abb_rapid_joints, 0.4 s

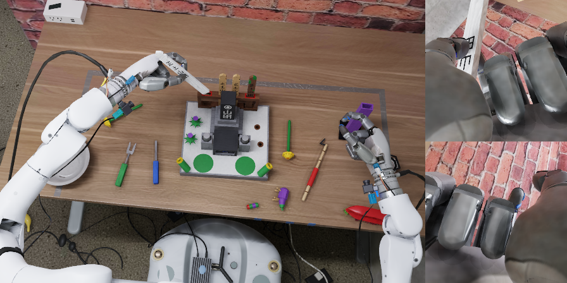R joints -79 -29 26 -115 40 -7 26, 503 -296 317, 37 90 24, -90 28 34, 19, tips -22 -149 237, -19 -173 237, -2 -142 143, 18 -144 136, 36 -150 126. L joints 37 65 17 -118 -40 19 -15, 582 116 369, 3 -92 -38, 97 12 -20, 5, tips -39 156 226, -40 167 226, -14 143 136, 7 145 130, 26 152 122. Camera -9 -10 1352, 38 4 -92, 10 -100 0
T_ROB_R: MoveAbsJ [-79.4,-29.1,25.6,-114.8,40.0,-7.4,26.1], vmax, fine, tool0;
T_ROB_R: g_MoveTo 18.6;
T_ROB_R: Set_thumb [-22.3,-149.2,237.1];
T_ROB_R: Set_index [-19.2,-173.3,236.8];
T_ROB_R: Set_middle [-2.1,-142.2,142.8];
T_ROB_R: Set_ring [17.8,-144.4,136.3];
T_ROB_R: Set_little [35.9,-150.5,125.5];
T_ROB_L: MoveAbsJ [36.8,65.4,17.0,-118.3,-39.9,18.8,-14.8], vmax, fine, tool0;
T_ROB_L: g_MoveTo 4.8;
T_ROB_L: Set_thumb [-38.8,156.0,225.5];
T_ROB_L: Set_index [-39.9,167.0,225.6];
T_ROB_L: Set_middle [-13.6,143.0,135.7];
T_ROB_L: Set_ring [6.9,145.1,130.5];
T_ROB_L: Set_little [25.6,151.6,121.5];

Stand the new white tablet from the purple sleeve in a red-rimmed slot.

T_ROB_R: MoveAbsJ [-79.5,-29.1,25.6,-114.8,39.9,-7.4,26.1], vmax, fine, tool0;
T_ROB_R: g_MoveTo 20.9;
T_ROB_R: Set_thumb [-22.0,-149.8,236.9];
T_ROB_R: Set_index [-19.1,-172.8,236.5];
T_ROB_L: MoveAbsJ [19.0,60.7,31.9,-110.0,-21.1,20.9,-25.3], vmax, fine, tool0;
T_ROB_L: g_MoveTo 0.0;
T_ROB_L: Set_thumb [-39.0,155.7,225.7];
T_ROB_L: Set_index [-40.0,167.2,225.7];
